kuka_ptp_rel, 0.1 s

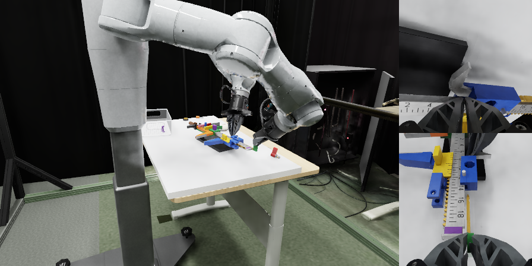R joints -18 -51 -19 -58 50 -19 60, 441 -118 77, -14 71 -69, 98 19 0, 6. L joints -5 -90 73 -52 126 51 42, 417 35 74, -36 -37 -86, 49 -86 16, 0. Camera -75 -883 422, 33 89 -32, 94 -35 0

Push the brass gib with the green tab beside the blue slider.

R: PTP_REL {A1 0.10, A2 0.18, A3 -0.01, A4 -0.42, A5 -0.06, A6 0.13, A7 -0.20}
R: GRIP(0.0)
L: PTP_REL {A1 0.06, A2 0.04, A3 -0.03, A4 0.10, A5 -0.06, A6 0.07, A7 0.10}
